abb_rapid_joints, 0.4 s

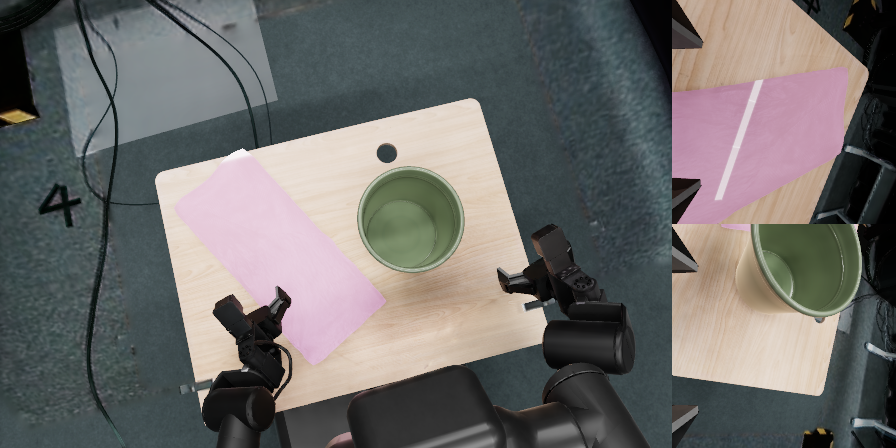R joints 36 -8 -18 -147 23 65 50, 262 -327 225, 55 15 -82, 29 -96 2, 107. L joints 26 23 -15 -107 48 18 29, 319 206 67, 67 -4 -74, 23 -94 26, 107. Camera 184 63 1457, 18 -4 -98, -24 -97 0
T_ROB_R: MoveAbsJ [36.3,-7.7,-18.0,-146.8,23.2,65.2,50.0], vmax, fine, tool0;
T_ROB_R: g_MoveTo 106.6;
T_ROB_L: MoveAbsJ [25.7,23.2,-15.0,-107.1,48.5,17.8,28.6], vmax, fine, tool0;
T_ROB_L: g_MoveTo 106.6;

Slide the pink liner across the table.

T_ROB_L: MoveAbsJ [12.7,27.8,-21.5,-101.4,71.6,23.7,44.8], vmax, fine, tool0;
